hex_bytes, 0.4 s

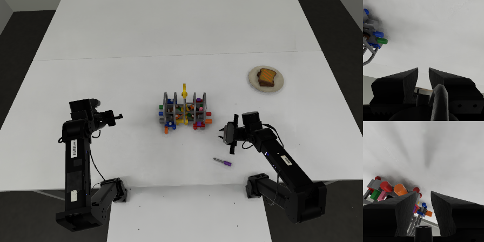R 164 865 413, -60 71 37, -16 35 -92, 24. L -309 734 432, 13 75 65, -98 20 -4, 19. Camera 908, -2 87 49, 100 2 0

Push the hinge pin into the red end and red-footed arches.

89EA1F6F961092FAA1B9F800800800800800800C55
